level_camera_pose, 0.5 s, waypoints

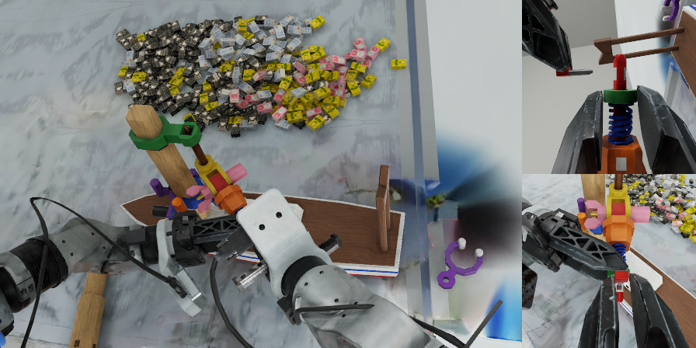R -114 526 286, -51 43 74, 83 1 56, 9. L -136 564 314, 99 5 9, -6 99 15, 21. Camera 717, -17 81 56, 98 21 0
R471631322449543574583501556009 L466641328599505509494599515021

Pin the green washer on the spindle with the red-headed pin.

R472631322449543575583500556000 L466641330599506511492598516000
